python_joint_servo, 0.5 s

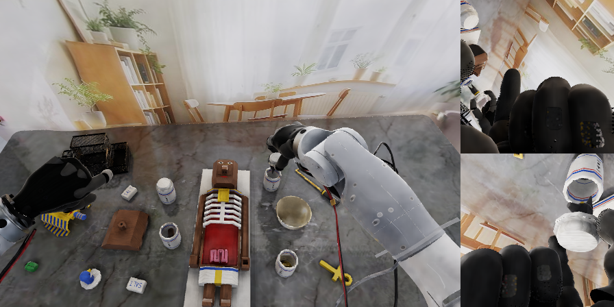R joints -57 -60 53 -85 -68 -5 36, 578 -154 138, 0 25 -97, -100 -1 0, 42, tips -23 -122 219, -8 -170 204, -6 -114 116, 1 -118 100, 4 -112 83. L joints 115 -34 -98 -109 88 -16 31, 434 271 231, 43 -24 -87, 71 -51 49, 38, tips -21 144 197, -11 184 190, -14 134 98, -5 130 90, 3 129 80. Camera 98 -12 714, 66 -1 -75, -1 -100 0
right.servo_j([-0.997, -1.048, 0.932, -1.476, -1.179, -0.088, 0.625])
right.gripper.move(0.042)
right.move_thumb(-0.023, -0.122, 0.219)
right.move_index(-0.008, -0.170, 0.204)
right.move_middle(-0.006, -0.114, 0.116)
right.move_ring(0.001, -0.118, 0.100)
right.move_little(0.004, -0.112, 0.083)
left.servo_j([1.998, -0.588, -1.713, -1.909, 1.535, -0.274, 0.537])
left.gripper.move(0.038)
left.move_thumb(-0.021, 0.144, 0.197)
left.move_index(-0.011, 0.184, 0.190)
left.move_middle(-0.014, 0.134, 0.098)
left.move_ring(-0.005, 0.130, 0.090)
left.move_little(0.003, 0.129, 0.080)

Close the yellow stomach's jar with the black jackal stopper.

right.servo_j([-0.992, -1.046, 0.933, -1.477, -1.175, -0.089, 0.627])
right.gripper.move(0.020)
right.move_thumb(-0.023, -0.121, 0.219)
left.gripper.move(0.040)
left.move_index(-0.010, 0.184, 0.190)
left.move_middle(-0.013, 0.134, 0.098)
